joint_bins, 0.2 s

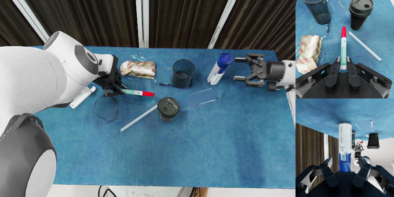R joints -42 64 25 -72 49 92 5, 675 -300 124, 8 98 -17, -100 8 0, 74. L joints -10 26 9 -120 -53 133 85, 560 142 73, -1 -53 -85, -100 1 0, 16. Camera 210 2 845, 38 4 -92, 11 -99 0

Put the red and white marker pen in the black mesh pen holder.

128 128 128 128 128 128 128 222 122 123 130 128 137 132 119 0
